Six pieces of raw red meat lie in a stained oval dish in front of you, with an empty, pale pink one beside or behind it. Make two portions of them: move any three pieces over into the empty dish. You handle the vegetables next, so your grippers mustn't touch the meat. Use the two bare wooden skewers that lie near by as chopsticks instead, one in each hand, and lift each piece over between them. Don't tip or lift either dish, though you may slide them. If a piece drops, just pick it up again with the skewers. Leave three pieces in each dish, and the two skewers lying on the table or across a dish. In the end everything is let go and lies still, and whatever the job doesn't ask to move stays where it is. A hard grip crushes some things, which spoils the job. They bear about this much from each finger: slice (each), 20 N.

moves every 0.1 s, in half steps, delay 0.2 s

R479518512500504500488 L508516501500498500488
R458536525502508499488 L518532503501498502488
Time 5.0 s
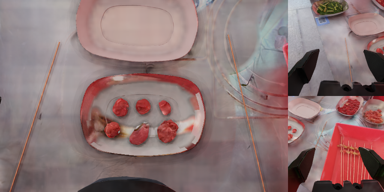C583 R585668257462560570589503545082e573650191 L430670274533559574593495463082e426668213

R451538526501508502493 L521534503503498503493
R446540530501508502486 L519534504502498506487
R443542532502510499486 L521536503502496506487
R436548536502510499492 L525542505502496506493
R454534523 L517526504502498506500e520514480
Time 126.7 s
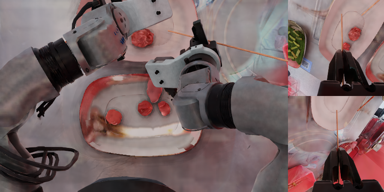C583 R524684298510578562466445576002e541614258 L489683306512593534536528411002e455629263

R502504459475500513499 L486514431481510493499
R502506459473500512499 L483512430479510494499
R502508456472500513499 L482514426478510492499
R503508463476502512499 L481514435479508494499
R502510465478500511499 L488514437482510494499
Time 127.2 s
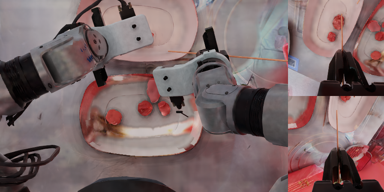C583 R526684290503589545474457586002e548609253 L483685292519596522532515406002e444628260

R501510467479500510499 L491514442483508496499
R503510469482500510499 L488514445485508494499
R501510473484500509499 L493512454485508494499
R499508480487500506499 L494508465488506495499
R499508483488500505499 L497508471490504498499
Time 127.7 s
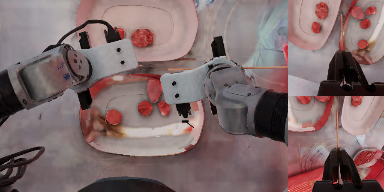C583 R527685283497595531479469593002e553608250 L479687281522597511528504404002e437629256

R501506486491500505499 L494510474493502498499
R502506487493500504499 L495510475492502496499
R502508487493500504499 L496508477492502496499
R501508486493500504499 L499506480493504498499
R501508486493500504499 L498508479493504498499
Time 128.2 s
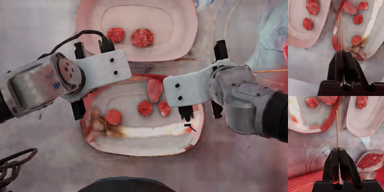C583 R527685281494596526481474594002e555608249 L477687277525597506527499404002e434629253

R501510486491500502499 L496508480493502498499
R500510484491500502499 L496508483493502498499
R501508489494500502499 L500508487494502500499
R501508492 L499508490
R501508492 L501508492
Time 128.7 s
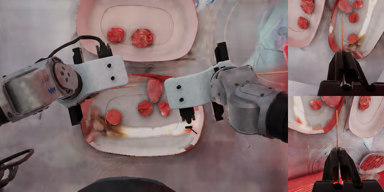C583 R527686279492597523481476595002e555608249 L477687274526596503525497403002e433629252

R501508492 L501508492
R501508492 L501508492
R500508494 L499506493
R499504496 L500502494
R500502497
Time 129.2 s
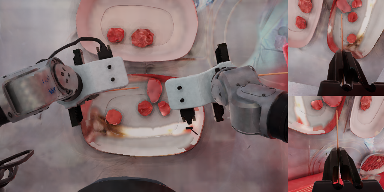C583 R527686279491597522481477596002e556609249 L477688273526596502525495403002e432629252

hold
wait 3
R495514491 L511508504
R491528484 L521516509
R491536486 L518528509
R492534496 L506532510
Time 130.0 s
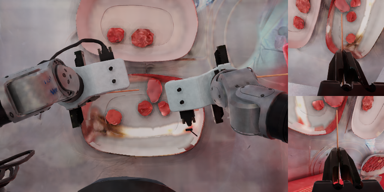C583 R527687278491597521481477596002e556609249 L477689273526597501524495403002e433630252

R494526502 L501528507
R497518505 L501520510
R491508505 L504510507
R488502505 L508504506
R488498505 L510502505
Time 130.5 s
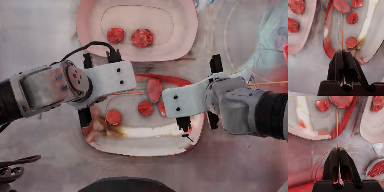C583 R526695276492598520481478596002e554614253 L480695273526597500524493403002e435633255

R490498503 L508500504
R486498502502502499499 L501498507502496499499
R484498500 L495494510
R480498498502500499499 L489494512
R479496500 L486492514502496499499
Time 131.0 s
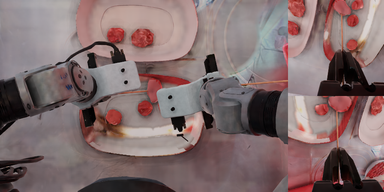C583 R524695276492597521480478596002e552614254 L481695273526597501524494403002e436634256

R473498499 L483494517504494499499
R470498499503498500499 L484494516504494499499
R466498497 L485496513
R466500497 L484498506
R464500494503498500499 L480500501503496500499
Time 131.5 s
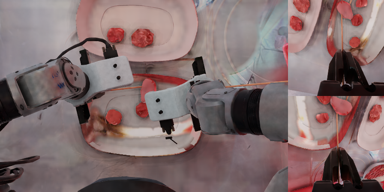C583 R519695275493597522478477595002e547614256 L478695275527596501527494404002e434633254

R462500493 L479502497
R463498487 L477506491503496500499
R467496486503500500499 L477508488
R472496482502498499499 L479508481503496500499
R476494478 L481508477
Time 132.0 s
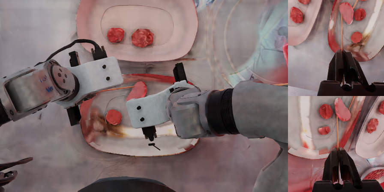C583 R511696273493597523476476594002e540616259 L474695274526596503530494405002e431633251

R482492479503498500499 L487506475
R486492478 L491504476502498499499
R491492489 L496502485
R493492498 L499500493
R495492497 L501498507
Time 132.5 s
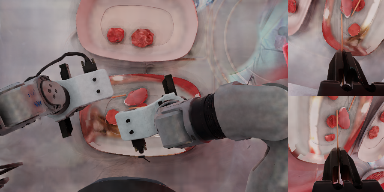C583 R508696268493597523475476594002e536616260 L470697269526597504531496405002e427633247

R498492491 L499498514
R498482491 L497488515
R496472495 L496478514
R494472500504498499499 L499480508
R493478498 L500486506
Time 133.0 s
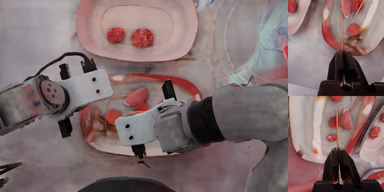C583 R507695266493597523475476594002e536616259 L470696269527596504531495405002e427633247

R493482498505500496499 L501492502503498500499
R492482499 L504492505
R493482501505500496499 L505492503
R493486504 L503492503
R494490505 L503494503
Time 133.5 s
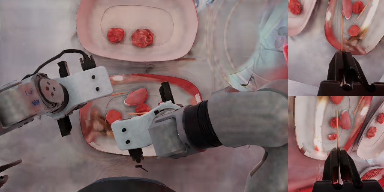C583 R507691265495597524474475593002e534613258 L471694270526596505532497405002e427632247

R497492505 L500496503
R497492505 L500498503
R497492505 L501498504
R497492505 L501498504
R497496503 L501498504
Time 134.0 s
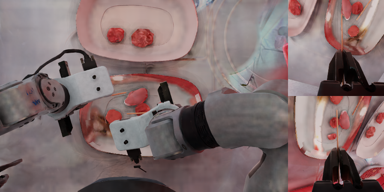C583 R506691265496597525473475593002e533612258 L471693270526596505532497405002e427632247

hold
hold
hold
hold
hold
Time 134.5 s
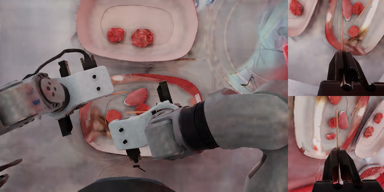C583 R506690265496597526473474593002e533612258 L471693270526596506532497405002e428631247

R505512503501502502499 L503498503502502499499
R512524508500504503499 L505498509501504502499
R516534507498506504499 L506496513503508503499
R514534507498506504499 L506496516501508504499
R514526504 L502500514500508506499
R518518503 L503502513498510507499
R526512499498502501499 L502502512499510508499
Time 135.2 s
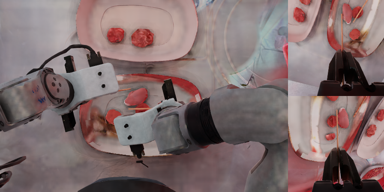C583 R508694267495596526477473593002e536615259 L473692273526596506527499404002e429631249

R530510493 L502502512499508508499
R522510489 L498504507500504506499
R517510489 L500504506500504506499
R517510489494502500499 L501504507500506506499
R517510489 L501502507501506504499
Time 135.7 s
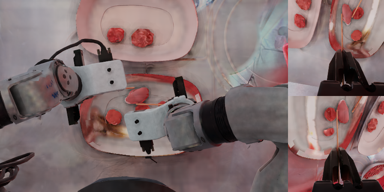C583 R511695268494596528479471593002e539615259 L475692274523597504520499402002e432631252

R514510488 L499504508501504504499
R511510488494502502499 L502504509501506504499
R506510485494510508499 L505504509500508506499
R500510482493516514499 L504504507501506504499
R499510480493522516499 L502506506500504503499
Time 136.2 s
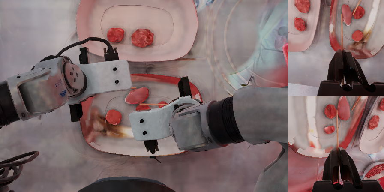C583 R513695268494596528481471594002e542615258 L476693275521598503515500401002e434631254

R496506480493522519499 L501506504500504503499
R496506483493514514499 L500504503
R496506485494506508499 L497502503
R498506488 L497500503
R501506489
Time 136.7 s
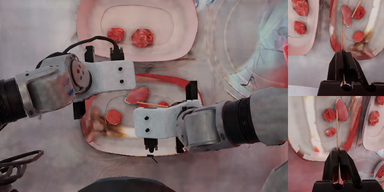C583 R513695267487595528497472596002e547617258 L477694276519598502510500401002e436631256

R501506489
R500508487
R501506492
R500502494
hold
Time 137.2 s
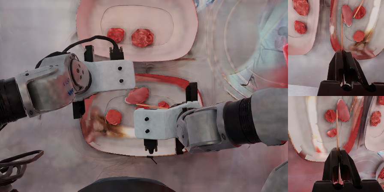C583 R513696266486595526498473596002e547618258 L477694276518598502511500401002e436631256

hold
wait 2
R510494502
R521486506 L500500503
R530492511
R536500514 L501502502
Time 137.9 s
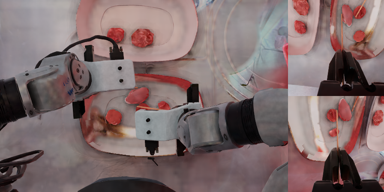C583 R514696265485596525499475597002e548618257 L477694277518598502511500401002e436631256

R527512514 L501502502
R516520507 L503502503
R508522504
R504518505 L501502502500500503499
R503510503
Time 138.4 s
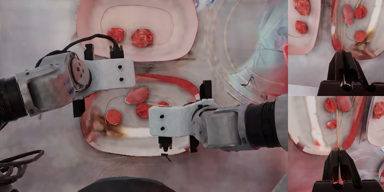C583 R519697266485596524498475597002e553618255 L477694277518598502511500401002e437631256

R501504502
R499502496503500500499 L498502501
R495502488
R495502481
R493500480
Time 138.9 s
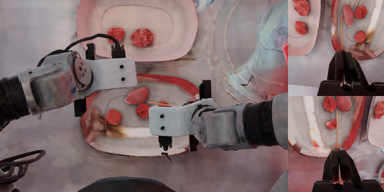C583 R519698267485595526498473596002e553619256 L477694277517598502510500401002e437631256

R495502478498502501499 L500502500500502503499
R496502480
R493502488
R489500496 L500500503
R487500503
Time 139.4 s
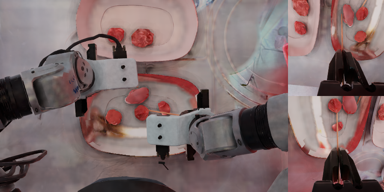C583 R518699263484595526499474596002e552620256 L477694277516599502510500400002e438631257

R488500507 L501500502
R488500510501500502499 L502502499
R491498511
R492498509
R491498508
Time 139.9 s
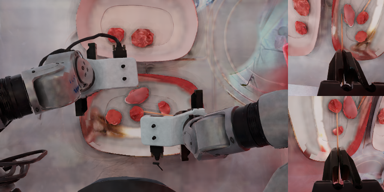C583 R515699263484595525498474597002e550621257 L477694278516599502510500400002e438631257

R489498509
R492498509
R495498507
R498498504
R498496504
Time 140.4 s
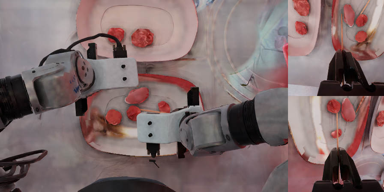C583 R514699264483595525498475597002e549621258 L477694278516599502510500400002e438631257

R498496504
R498498504
R500498506
R501498504
hold
